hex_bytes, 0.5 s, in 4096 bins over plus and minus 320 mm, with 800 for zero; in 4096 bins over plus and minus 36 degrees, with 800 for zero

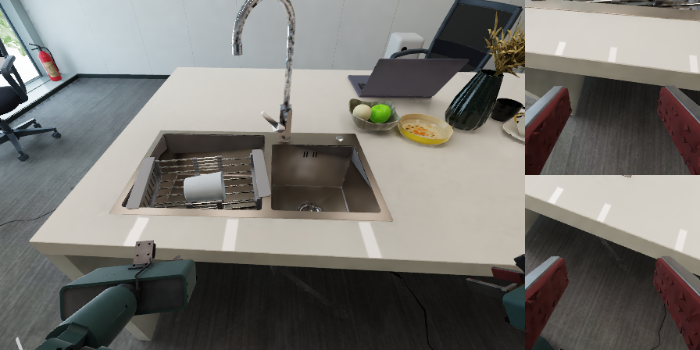R 375 406 190, -22 76 61, 94 -1 34, 48. L -187 429 231, -8 70 71, 99 1 11, 50. Base. Camera 528, 0 67 74, 100 0 0

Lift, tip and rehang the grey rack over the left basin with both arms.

80080080080080080072580080080080080080072588A84E800
